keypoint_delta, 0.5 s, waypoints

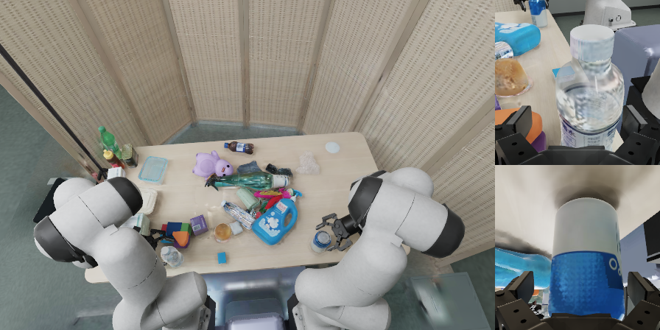R 295 1074 344, -79 55 -27, 33 1 -94, 85. L -331 1058 288, 92 37 -16, -18 2 -98, 85. Camera 1151, -1 83 55, 100 2 0

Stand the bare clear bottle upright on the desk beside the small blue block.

R541445510497498500501494491 L459416544496503494499507502
